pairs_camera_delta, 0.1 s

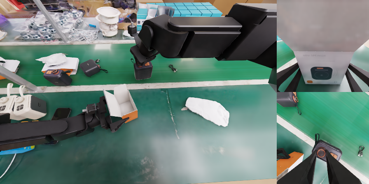R 7 -134 401, -25 20 95, 79 -53 32, 25. L -68 69 377, 91 -35 21, 41 79 -46, 98. Base. Camera 425, 0 -50 -87

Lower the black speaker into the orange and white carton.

R: position x=-2 y=-12 z=-36 rotation rx=-0.2 ry=-4.2 rz=-6.9 grip=-18 | L: position x=+0 y=+0 z=+0 grip=-3
